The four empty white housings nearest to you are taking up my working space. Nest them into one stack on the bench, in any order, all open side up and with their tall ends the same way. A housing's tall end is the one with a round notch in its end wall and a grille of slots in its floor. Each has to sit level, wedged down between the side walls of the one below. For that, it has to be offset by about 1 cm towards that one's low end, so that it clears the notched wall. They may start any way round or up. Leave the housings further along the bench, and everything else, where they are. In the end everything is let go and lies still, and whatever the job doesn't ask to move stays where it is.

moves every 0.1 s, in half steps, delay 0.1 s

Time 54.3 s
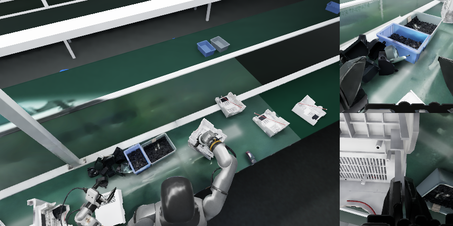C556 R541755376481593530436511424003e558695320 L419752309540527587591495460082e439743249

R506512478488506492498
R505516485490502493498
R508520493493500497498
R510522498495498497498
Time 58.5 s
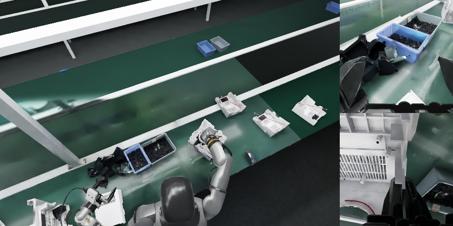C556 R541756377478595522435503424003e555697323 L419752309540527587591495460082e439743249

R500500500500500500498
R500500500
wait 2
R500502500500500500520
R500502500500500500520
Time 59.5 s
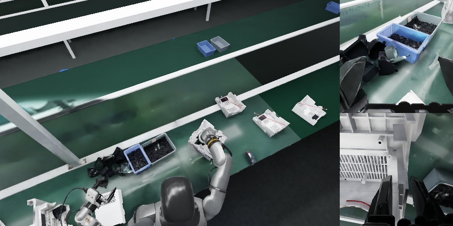C556 R541756377478595523435503424021e555697323 L419752309540527587591495460082e439743249

hold
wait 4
R505474494 L490514478499490502460
R510448487 L484528455497482501460
R517422482503500499500 L474546419494468504472
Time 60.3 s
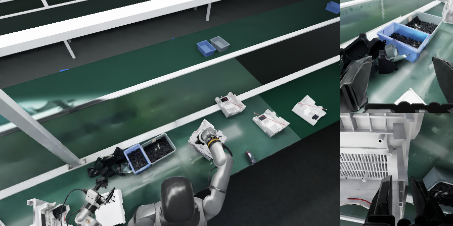C556 R542752377477595523435503424021e556694321 L418754305536527589593494464048e442743246

R523416480504500500500 L470552400492460507491e560492438
R523420508523492502500 L471554383491454509500e570486436
R522430537542486504500 L474548380493454510500
R517452550547484504500e524488476 L481548376495454506500
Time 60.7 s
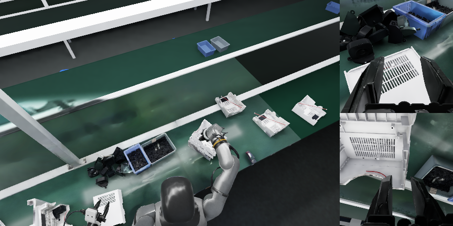C556 R547737378475591534436511424021e559688316 L415764286511533594599494490040e453743237

R499468548543482502500e513494486 L483546371491454509500
R493486530523490502500 L492550366488456507500
R492496512510494502500 L496550366486456507500e543486478
L496558390489462506500e523492489
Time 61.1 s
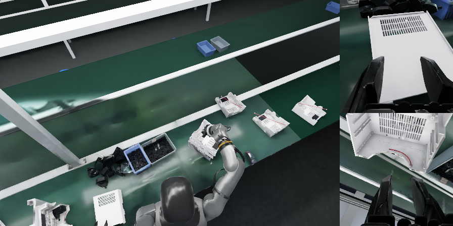C556 R547733383471583548441524423021e562687314 L414773264484538591598498518040e462745233

L498564415496466505500
L491558463501478503500
L489548495500488500500
L493528501
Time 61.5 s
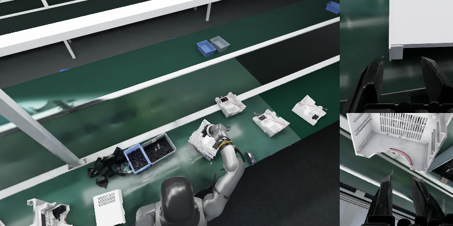C556 R547732384471583548441524423021e562687314 L413783257470536588595500532040e463746234

L499514497
L502506492
L503504495
L503504495
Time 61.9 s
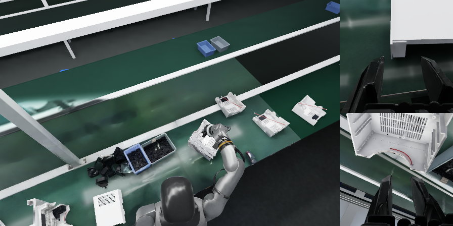C556 R547733383471583548441524423021e562687314 L412784257470537588595500533040e462747235

L503502495
L503502495
L500500496
hold
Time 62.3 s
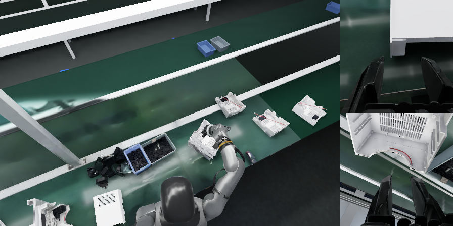C556 R547732383471582548441524423021e562687314 L413784257470538588595500532040e462747235

hold
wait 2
L496506503
L491512505499500502500
L489516519
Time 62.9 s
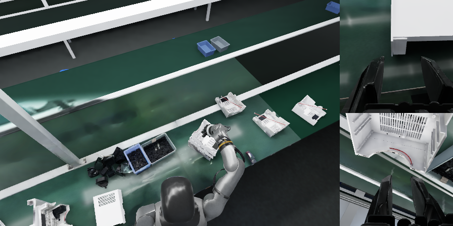C556 R547732383471582548441524423021e562687314 L412785257470539587595500532040e461748236

L487518532
L487520542
L487520551
L486516549
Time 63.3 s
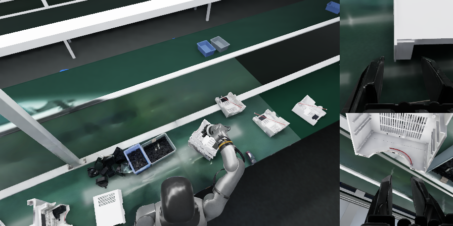C556 R547732383471582548441524423021e562687314 L410788262469539587594501533040e459749238

L489514543e488502507
L492508532e489500504
L496504522
L499500513504500502460
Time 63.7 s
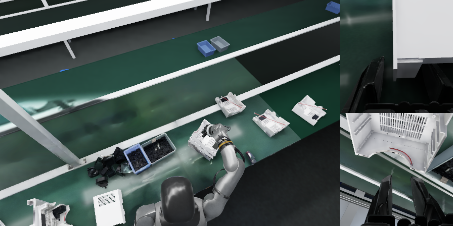C556 R547732383471582548441524423021e562687314 L408791267470540586595501532040e458750239

L498498510504500502460
L498496508504500502475
L500496509504502500482
L500496509504502500482
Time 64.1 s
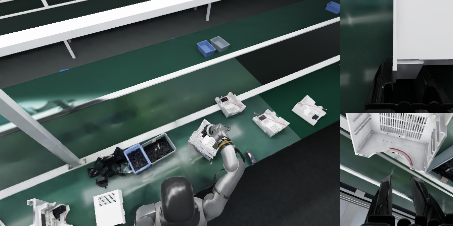C556 R547732383471582548441524423021e562687314 L408791267469540586594501533019e458750239

L499496506504500500482
L497496505
L498498504
hold
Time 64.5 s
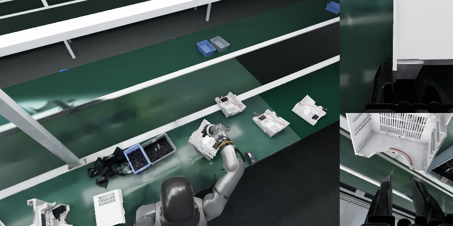C556 R547732383471582548441524423021e562687314 L408791268470539587594501533019e458750239

hold
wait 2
L500488500
L500476500
L502460501
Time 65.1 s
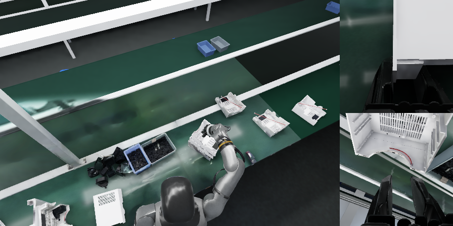C556 R547732383471582548441524423021e562687314 L408789268470539587595501532019e459749238

L502454501
L501458503
L501464503
L500478500
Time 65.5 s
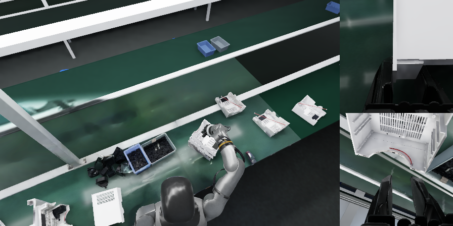C556 R547732383471582548441524423021e562687314 L408782269471539587595501532019e461746235

L499488497
L498496495
L498498495
L498498495
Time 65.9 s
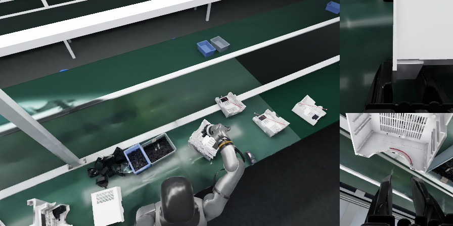C556 R547732383471582548441524423021e562687314 L408781269471538588595500532019e461745234

L498498495
hold
hold
hold
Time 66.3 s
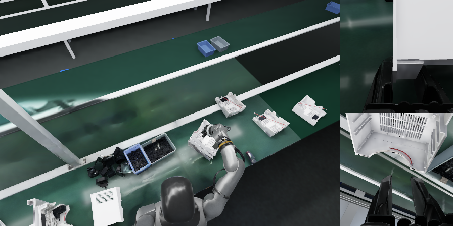C556 R547732383471582548441524423021e562687314 L408781268470538587595501532019e463745233

hold
L525482503500512513490
L548466507501522527490
L571444529503536546490
L577436552503544554490
L585430577506552562490
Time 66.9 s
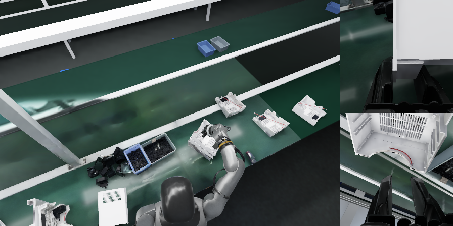C556 R547732383471582548441524423021e562687314 L416773272477531592596520517019e467745232

L588430596510558569490
L591432609516560569490
L592438616519562568490
L595444613522562566490
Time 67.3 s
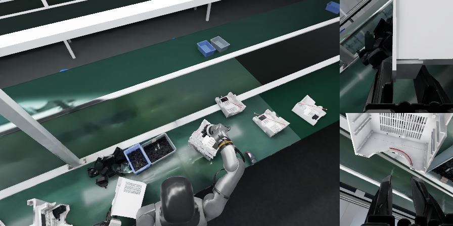C556 R547732383471582548441524423021e562687314 L428761289500517599581557490019e469748235

L599446608524562566490
L601450600528562564490
L604454593528562562490
L605460582532562559490
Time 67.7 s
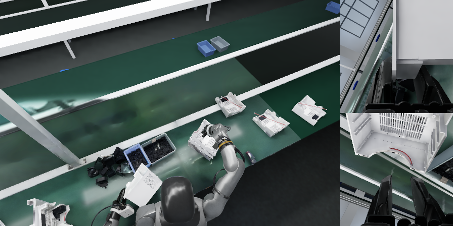C556 R547732383471582548441524423021e562687314 L442750309532507594545586478019e462755243

L608464575532562559490
L607470563532562559490
L609472555532562559490
L605476545535562558490
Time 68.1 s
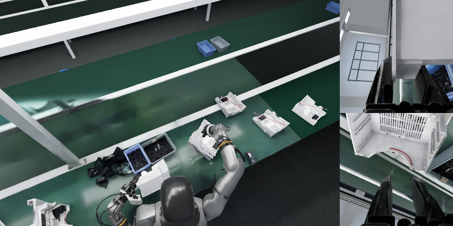C556 R547732383471582548441524423021e562687314 L458742323562508578502599489019e452759258

L605480536535560556490
L601486525537560557490
L597490519537560557490
L589496508536558559490
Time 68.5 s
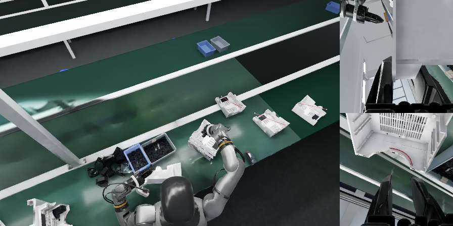C556 R547732383471582548441524423021e562687314 L476735330582517554468593519019e444757277

L581500501535556558490
L570504493533554557490
L561508489534552555490
L548514483533548553490
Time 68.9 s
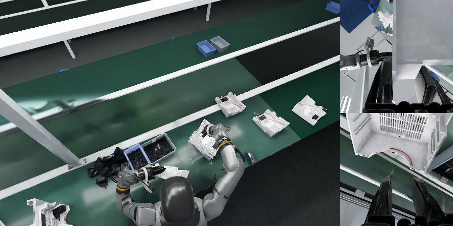C556 R547732383471582548441524423021e562687314 L490732330587537532451570552019e440748293

L541514479532546550490e489430561
L530520474531546552490e491426553
L524524472531548552490
L515530467530550554490
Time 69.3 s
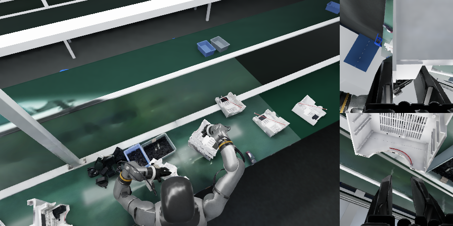C556 R547732383471582548441524423021e562687314 L498733325580558517453542578019e439737304

L505534465531552556490
L495540464528550553490
L488546464525550549490
L486544474520540538490
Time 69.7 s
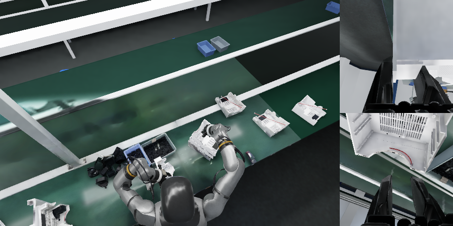C556 R547732383471582548441524423021e562687314 L500739317563578505473516595019e441728310

L488538479516532527490
L494522493510516516490
L497508505509508509490
L498498514509500504490
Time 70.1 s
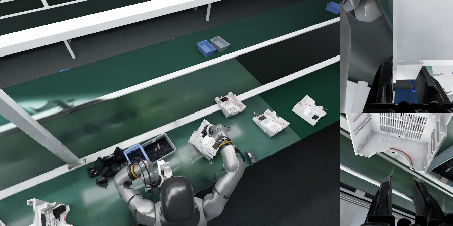C556 R547732383471582548441524423021e562687314 L500744312554584500486510598019e442726312

L497496516508498502490
L500494515508498502490
L501494516508498502490
L501496512506500501490
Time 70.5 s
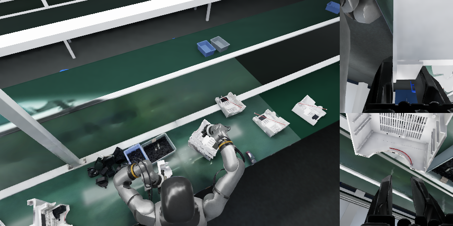C556 R547732383471582548441524423021e562687314 L500744313554584502486507599019e441724312

L499498506
L500498504
L497498505e505504503
Le505506503
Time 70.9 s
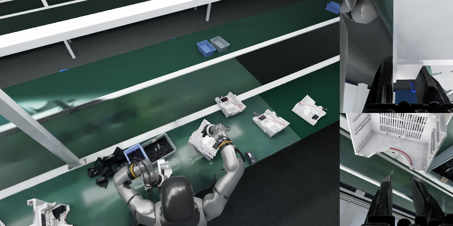C556 R547732383471582548441524423021e562687314 L500744314553584502486506599019e441724312

Le505508503
Le505508503
Le505508503
Le505508503
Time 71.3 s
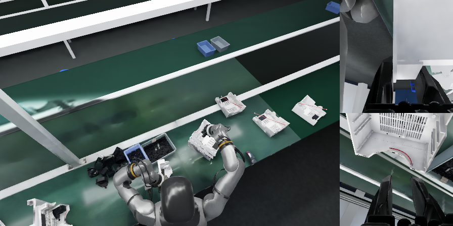C556 R547732383471582548441524423021e562687314 L500744314554584502486507599019e441723312

Le505508503
L499512502504500502490
L499522502505498503490
L501528498
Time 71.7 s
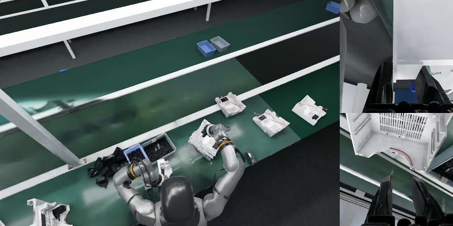C556 R547732383471582548441524423021e562687314 L499745314553585503485506599019e441724312

L504524497
L504518497
L504512497
L502506496500502500520
